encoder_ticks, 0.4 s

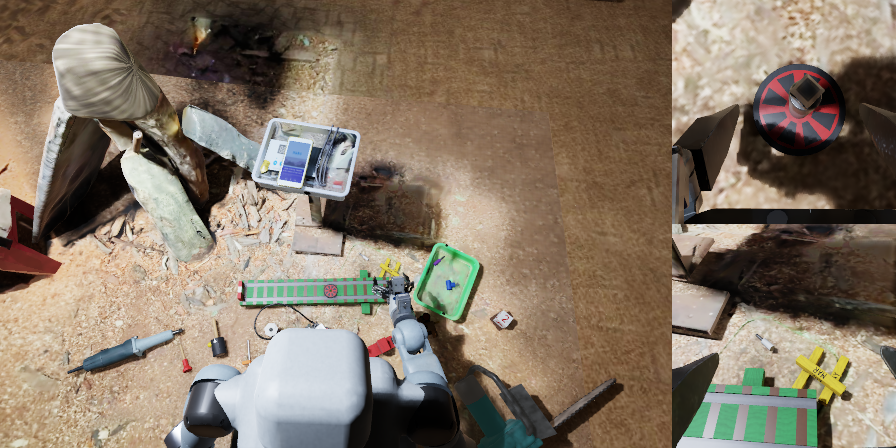R joints -91 67 22 116 21 -27 9, 416 -209 219, 80 11 -59, 14 -99 0, 101. L joints 84 -68 5 -94 3 34 9, 225 22 10, 33 -38 -87, -73 -68 2, 77. Camera 25 -30 1568, 40 1 -92, 3 -100 0
1011,2808,2293,3362,2283,1739,2152,101,3002,1274,2110,975,2086,2430,2149,77

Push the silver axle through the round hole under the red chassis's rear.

1011,2808,2293,3362,2283,1739,2152,101,3001,1275,2108,978,2083,2424,2153,37
